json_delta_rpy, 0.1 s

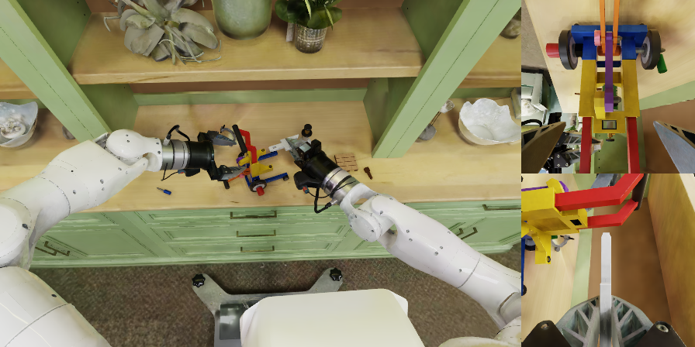R 551 -53 170, 81 58 -10, 13 0 99, 8. L 533 99 140, 27 -83 -49, 95 30 1, 86. Camera 85 53 809, 50 -2 -87, -5 -100 0

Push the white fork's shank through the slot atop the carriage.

{"right": {"position": {"x": 7.8, "y": 1.2, "z": -6.8}, "rotation": {"roll": 0.0, "pitch": -1.9, "yaw": -0.4}, "grip": 0.00}}
